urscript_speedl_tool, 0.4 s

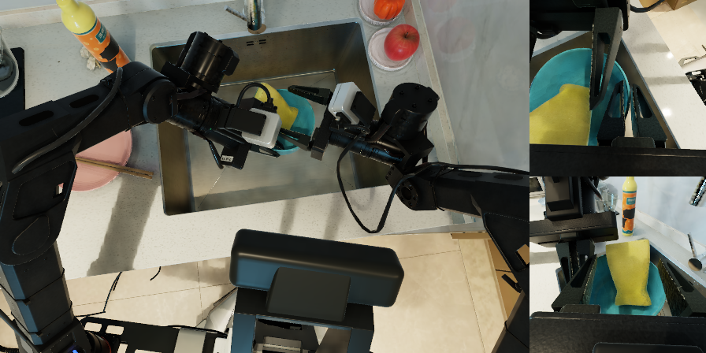R 36 523 204, -92 11 38, 38 5 92, 67. L 15 553 149, 76 61 -20, -31 8 -95, 6. Camera 716, 0 98 18, 100 0 0

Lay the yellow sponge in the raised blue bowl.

speedl(in_tool([0.005, 0.000, -0.017, 0.00, 0.00, 0.00]), a=5) # right
rq_move(69) # right
speedl(in_tool([0.000, 0.000, 0.000, 0.00, 0.00, 0.00]), a=5) # left
rq_move(255) # left
